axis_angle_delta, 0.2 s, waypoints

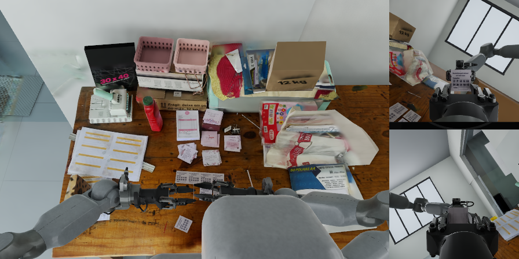R 333 30 262, 9 98 16, 87 0 -50, 50. L 322 46 244, 2 -100 -1, -86 -2 51, 50. Camera -20 52 1297, 49 -1 -87, -1 -100 1

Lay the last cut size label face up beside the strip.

right position: 0.0 0.0 0.1; rotation: -0.15 -0.13 0.98 0.1; gripper: 4.4
left position: -0.1 0.1 0.0; rotation: 0.03 -0.54 -0.84 0.2; gripper: 4.2
